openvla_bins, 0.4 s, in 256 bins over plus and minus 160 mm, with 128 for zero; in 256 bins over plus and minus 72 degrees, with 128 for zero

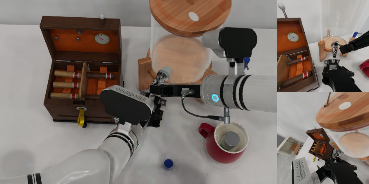R 46 -7 674, -61 -3 79, 79 -7 60, 18. L 28 35 769, 32 -33 89, 91 37 -19, 36. Camera 768, 0 -44 -90

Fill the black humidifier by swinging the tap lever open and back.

137 126 129 145 130 104 63 128 128 128 128 128 128 64
